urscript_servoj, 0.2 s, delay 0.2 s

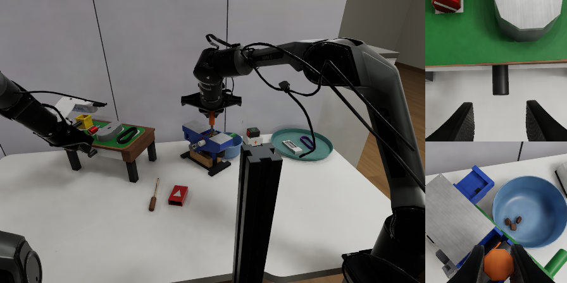R joints 42 121 -102 -41 55 71, 464 -56 193, 61 -13 -78, -20 -98 0, 17. L joints 14 105 -62 -41 31 71, 425 319 136, 50 -25 -83, -45 -89 -1, 35. Camera -224 70 498, 85 -16 -50, -18 -98 0
servoj([0.7278, 2.1082, -1.7730, -0.7096, 0.9665, 1.2338]) # right
rq_move(213) # right
servoj([0.2477, 1.8392, -1.0792, -0.7071, 0.5459, 1.2355]) # left
rq_move(167) # left

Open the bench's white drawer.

servoj([0.7291, 2.1178, -1.7324, -0.7247, 0.9277, 1.2684]) # right
rq_move(255) # right
rq_move(164) # left
